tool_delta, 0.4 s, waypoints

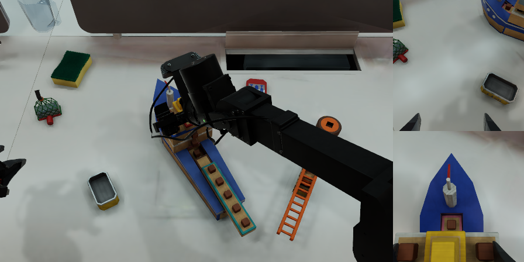R -26 582 466, -34 70 63, 88 0 48, 77. L -320 533 317, 40 64 66, 86 0 -51, 51. Camera 719, 0 82 57, 100 0 0

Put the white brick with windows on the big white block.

R468501513500488499460 L500500500501499501501
